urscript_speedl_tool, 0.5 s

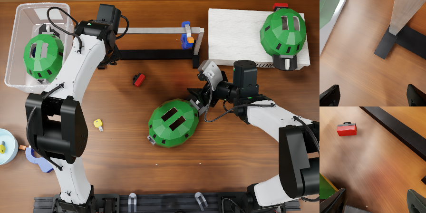R 121 816 346, -70 55 46, 58 6 81, 62. L -192 778 410, -28 93 25, 85 13 51, 68. Camera 894, 0 95 31, 100 0 0

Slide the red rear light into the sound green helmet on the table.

speedl(in_tool([-0.013, -0.003, -0.031, 0.00, 0.05, 0.01]), a=5) # right
rq_move(85) # right
speedl(in_tool([-0.169, 0.143, -0.027, 0.03, 0.49, -0.62]), a=5) # left
rq_move(65) # left
